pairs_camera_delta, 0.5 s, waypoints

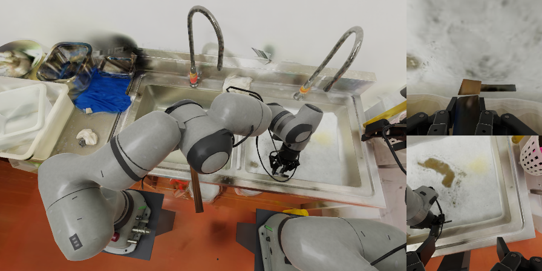R 539 23 581, 3 33 94, 94 32 -15, 85. L 351 174 891, -13 78 61, 99 16 2, 33. Camera 1023, 0 -41 -91

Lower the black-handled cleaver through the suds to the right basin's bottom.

R: position x=+0 y=+0 z=+0 rotation rx=-0.1 ry=+0.0 rz=+0.0 grip=-1 | L: position x=+2 y=+5 z=+5 rotation rx=-1.5 ry=-0.7 rz=-0.3 grip=-33
